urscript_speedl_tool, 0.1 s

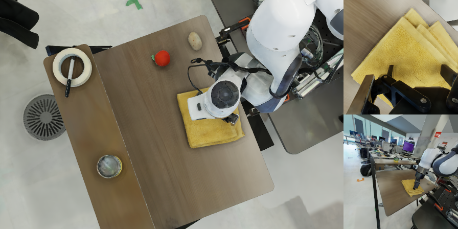R 139 1385 185, 2 100 1, 83 -1 -55, 89. Camera 1402, 0 99 13, 100 0 0

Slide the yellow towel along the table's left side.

speedl(in_tool([-0.115, 0.099, -0.002, 0.00, 0.00, 0.00]), a=5)
rq_move(1)
